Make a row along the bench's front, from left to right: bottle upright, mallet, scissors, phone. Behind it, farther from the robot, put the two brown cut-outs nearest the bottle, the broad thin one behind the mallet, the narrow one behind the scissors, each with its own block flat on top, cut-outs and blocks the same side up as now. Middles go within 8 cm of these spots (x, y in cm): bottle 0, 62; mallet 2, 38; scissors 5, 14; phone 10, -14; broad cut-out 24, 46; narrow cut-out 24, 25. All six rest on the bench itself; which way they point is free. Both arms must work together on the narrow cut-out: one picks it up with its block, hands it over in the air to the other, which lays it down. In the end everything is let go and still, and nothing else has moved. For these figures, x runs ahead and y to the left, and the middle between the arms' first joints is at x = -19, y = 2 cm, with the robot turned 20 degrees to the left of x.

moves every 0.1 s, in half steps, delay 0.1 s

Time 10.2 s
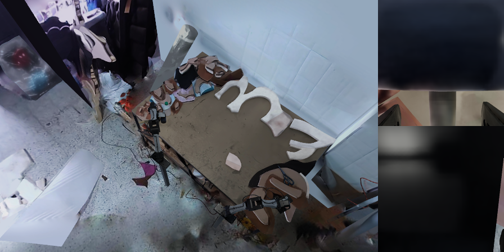C563 R699999367539590518544499410098 L410999590517598507514505401063

R494504503 L500508497
R494504503 L500504500
R494504503
R494504503
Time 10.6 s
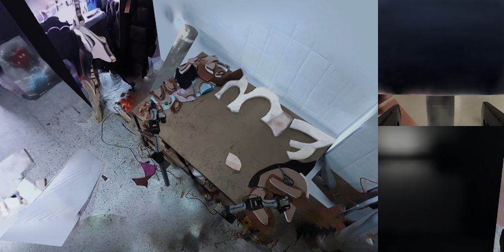C563 R699999367539590518544499410098 L410999590516599507514505401063

R494504503
R496504504
R497502503
hold
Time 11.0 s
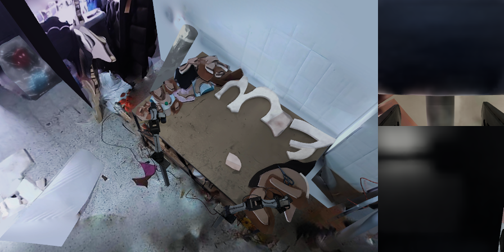C563 R698999367538591518544500410098 L410999590515599507514504401063

hold
hold
R499500499500502500491 L501498501500500500491
R499500499500500500491 L500498500500500500491
R499500499500500500482 L499498501500500500482
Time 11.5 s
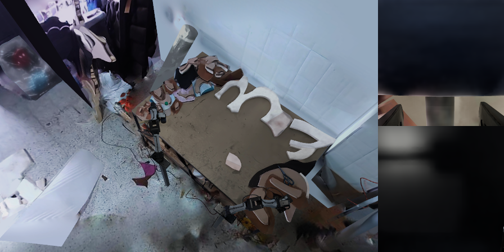C563 R698999368538591518544500410092 L410999590515599506514504401057

R500500497500500500482 L499498501500500500482
R500500497500500500482 L499498501500500500482
R500500497500500500482 L499498501500500500482
R500498497500500500491 L499496501500500500482
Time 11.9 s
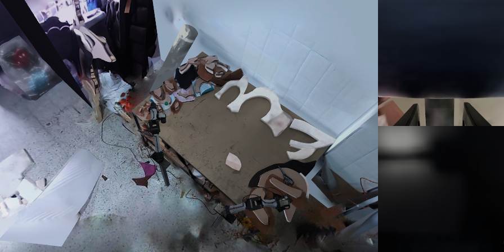C563 R698999368538591519544500410081 L410999590515599506514504401031

R500500497500500500491 L499496501500500500482
R500500497500500500491 L499496501500500500486
L499496501501500501491
L499496501501500501491
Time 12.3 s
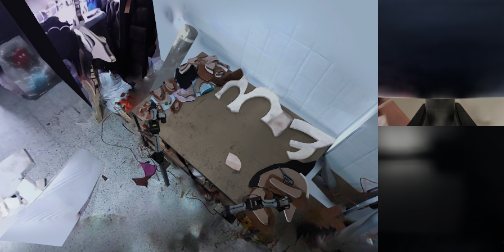C563 R698999368538591519544500410080 L410999590515599506514504401020

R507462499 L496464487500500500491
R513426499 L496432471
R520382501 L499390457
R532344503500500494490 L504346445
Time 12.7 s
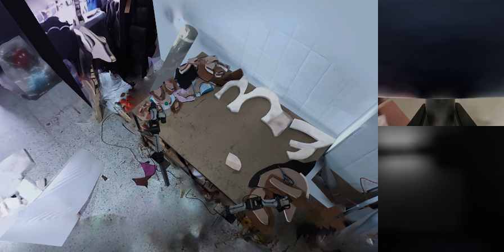C563 R698999368535592518544501410080 L410999588515599504514502401020

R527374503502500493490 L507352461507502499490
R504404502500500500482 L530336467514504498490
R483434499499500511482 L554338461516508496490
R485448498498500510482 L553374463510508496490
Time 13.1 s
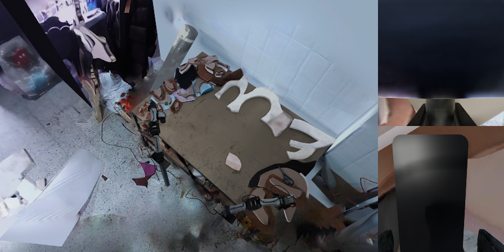C563 R704999368541589519544499410060 L411999583513599502514500401020

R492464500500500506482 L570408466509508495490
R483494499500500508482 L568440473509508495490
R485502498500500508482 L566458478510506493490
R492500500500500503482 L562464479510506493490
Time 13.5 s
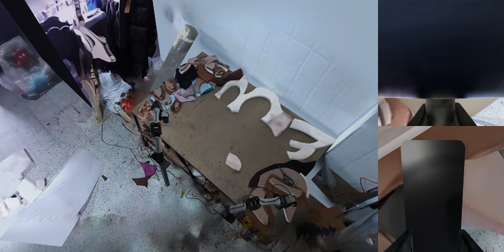C563 R704999368539590518544499410032 L421999579513599500508499400020

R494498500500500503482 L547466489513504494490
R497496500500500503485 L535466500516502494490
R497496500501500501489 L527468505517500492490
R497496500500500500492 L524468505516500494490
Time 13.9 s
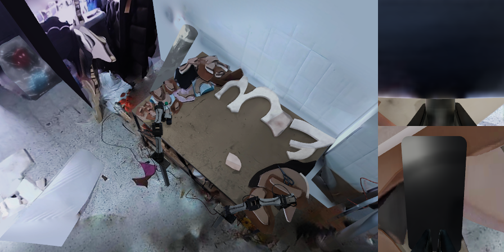C563 R703999368538591518544500410005 L427999576513599498505497400020

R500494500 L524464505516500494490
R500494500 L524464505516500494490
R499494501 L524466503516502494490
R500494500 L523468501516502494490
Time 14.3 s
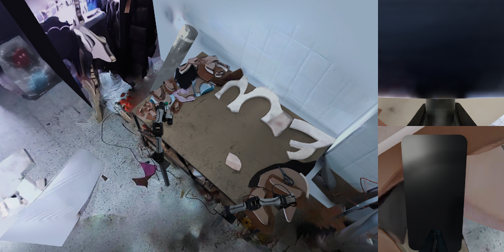C563 R703999368538591518544500410000 L430999577513599498504498400020

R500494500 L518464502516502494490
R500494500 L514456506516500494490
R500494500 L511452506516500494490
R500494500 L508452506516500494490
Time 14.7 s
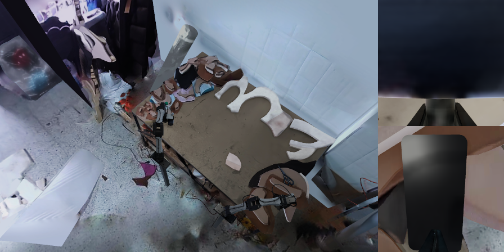C563 R703999368538591518544500410000 L431999576513599498503497400020

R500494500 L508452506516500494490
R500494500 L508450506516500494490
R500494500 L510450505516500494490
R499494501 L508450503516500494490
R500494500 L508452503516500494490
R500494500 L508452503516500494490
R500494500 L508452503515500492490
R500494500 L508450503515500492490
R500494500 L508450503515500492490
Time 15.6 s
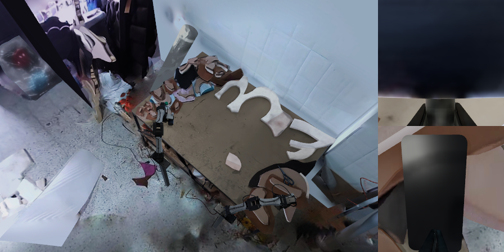C563 R703999368538591518544500410000 L431999577513599498503498400020

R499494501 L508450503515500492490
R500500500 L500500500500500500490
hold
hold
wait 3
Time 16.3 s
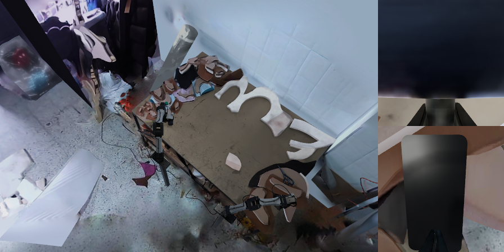C563 R703999368538591518544500410000 L431999577512599498503498400020

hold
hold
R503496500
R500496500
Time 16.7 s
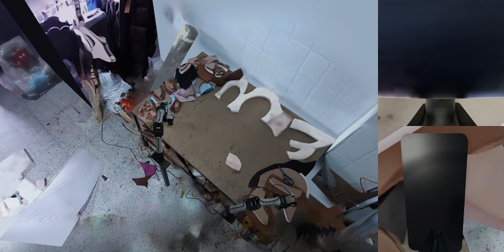C563 R703999368538591518544500410000 L431999577512599498503498400020

R499502499500500500525 L530494489500504497490
R496508498500500500525 L556488476503508497490
R496506498500500500517 L564488472503508497490
R496506498501500499525 L572476467504508496490
